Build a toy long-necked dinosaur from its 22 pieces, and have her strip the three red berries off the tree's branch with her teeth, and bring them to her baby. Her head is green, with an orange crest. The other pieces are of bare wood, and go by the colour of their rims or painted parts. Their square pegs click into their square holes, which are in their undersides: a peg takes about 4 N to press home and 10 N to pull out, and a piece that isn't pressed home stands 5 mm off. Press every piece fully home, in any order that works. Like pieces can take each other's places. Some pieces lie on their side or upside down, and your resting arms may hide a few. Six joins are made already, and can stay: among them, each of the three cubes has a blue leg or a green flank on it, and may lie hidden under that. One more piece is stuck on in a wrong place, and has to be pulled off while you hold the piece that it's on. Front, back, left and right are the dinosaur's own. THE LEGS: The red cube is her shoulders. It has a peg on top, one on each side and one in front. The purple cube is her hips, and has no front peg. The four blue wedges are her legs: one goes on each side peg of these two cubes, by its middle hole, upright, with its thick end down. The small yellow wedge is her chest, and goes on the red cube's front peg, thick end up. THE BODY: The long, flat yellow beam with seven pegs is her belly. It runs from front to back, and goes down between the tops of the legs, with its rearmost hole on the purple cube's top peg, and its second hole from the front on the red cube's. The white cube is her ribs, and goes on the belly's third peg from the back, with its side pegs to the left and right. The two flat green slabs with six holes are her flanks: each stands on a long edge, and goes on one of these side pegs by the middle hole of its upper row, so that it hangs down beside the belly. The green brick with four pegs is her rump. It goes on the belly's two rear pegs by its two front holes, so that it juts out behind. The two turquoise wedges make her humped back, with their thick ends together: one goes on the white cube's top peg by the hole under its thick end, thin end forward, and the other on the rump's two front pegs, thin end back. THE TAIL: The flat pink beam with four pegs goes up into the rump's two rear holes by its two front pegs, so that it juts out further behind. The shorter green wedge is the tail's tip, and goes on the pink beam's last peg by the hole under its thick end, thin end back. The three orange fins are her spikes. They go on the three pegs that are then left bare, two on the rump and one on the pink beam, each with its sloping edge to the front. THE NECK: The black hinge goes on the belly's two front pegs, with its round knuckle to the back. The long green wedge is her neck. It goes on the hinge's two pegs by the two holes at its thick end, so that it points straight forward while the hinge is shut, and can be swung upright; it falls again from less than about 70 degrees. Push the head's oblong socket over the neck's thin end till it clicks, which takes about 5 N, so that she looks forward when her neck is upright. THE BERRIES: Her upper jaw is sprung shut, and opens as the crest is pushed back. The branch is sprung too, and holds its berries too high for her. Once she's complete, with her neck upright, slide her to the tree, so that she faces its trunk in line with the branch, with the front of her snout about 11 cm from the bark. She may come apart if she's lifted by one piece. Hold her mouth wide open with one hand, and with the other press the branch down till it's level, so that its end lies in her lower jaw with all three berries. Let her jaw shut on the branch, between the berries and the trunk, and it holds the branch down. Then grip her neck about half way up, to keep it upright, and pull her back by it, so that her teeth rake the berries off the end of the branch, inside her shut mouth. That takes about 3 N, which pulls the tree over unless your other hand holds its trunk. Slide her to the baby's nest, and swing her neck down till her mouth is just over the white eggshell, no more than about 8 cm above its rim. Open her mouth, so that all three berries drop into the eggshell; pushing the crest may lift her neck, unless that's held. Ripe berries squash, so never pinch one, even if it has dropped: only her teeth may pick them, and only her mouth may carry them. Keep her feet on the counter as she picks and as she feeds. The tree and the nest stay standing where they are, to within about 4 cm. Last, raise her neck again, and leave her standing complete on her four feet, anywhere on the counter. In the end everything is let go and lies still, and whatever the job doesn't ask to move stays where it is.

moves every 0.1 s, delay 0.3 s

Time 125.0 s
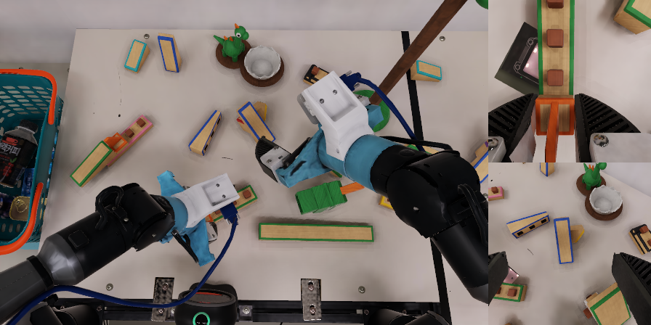C573 R517625303456572553579502562094 L481669271517598514548504412031

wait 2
L500488500
L500477499
L493468508501498501490
L486462517503496502490
L484466520504495502490
R494496500499496499500 L479469524505494502490
R487492500499493497500 L476471526505494503490
R483489501499490496500 L474470528505493503490
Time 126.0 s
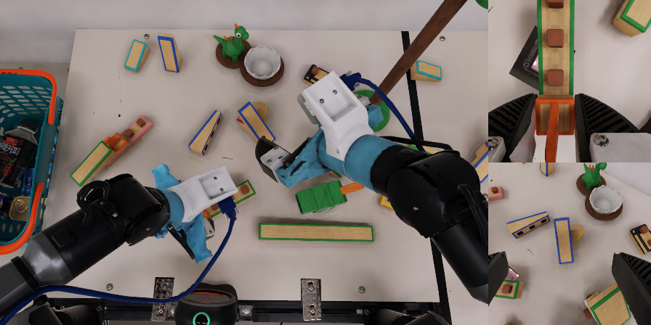C573 R517625303456572553579502562094 L478660274515598515549506413031

R478492501497488496500 L473472531506493503490
R476496500497486495500 L471474532506493503490
R474497499496486495500 L470476532507494504490
R474501498496485496500 L469481533507494504490
R474503498496485496500 L468486534507493505490
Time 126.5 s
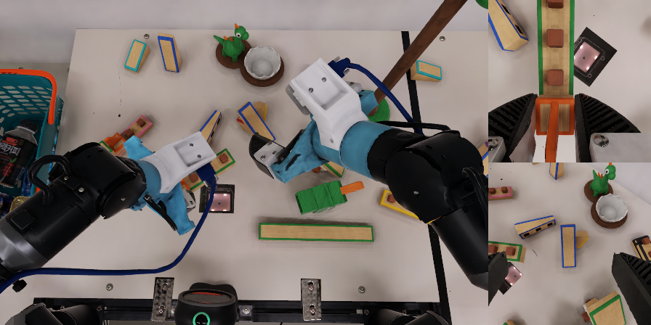C573 R512621304454575547571499570094 L469652286509597521557512419031

R473505498496485496500 L469490534506493505490
R472509498496485496500 L469497535506492505490
R472511499496485496500 L469501536506493504490
R472513499496485496500 L471503537507493504490
R469517499496484496500 L474508537508494503490
